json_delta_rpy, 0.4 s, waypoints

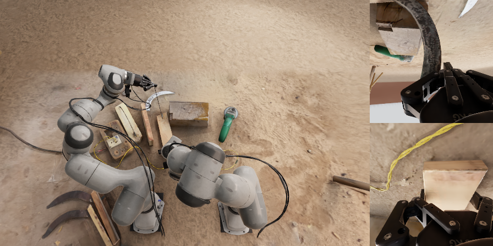R 343 143 11, 41 10 -91, -26 97 0, 82. L 698 237 241, 18 -79 -58, 98 22 0, 0. Camera -136 10 1220, 49 2 -87, 1 -100 -2

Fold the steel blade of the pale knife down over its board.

{"right": {"position": {"x": 0.3, "y": 0.2, "z": 0.1}, "rotation": {"roll": 0.0, "pitch": 0.0, "yaw": 0.1}, "grip": 0.47}, "left": {"position": {"x": -51.5, "y": -14.4, "z": 17.3}, "rotation": {"roll": -0.3, "pitch": 0.3, "yaw": -0.2}}}
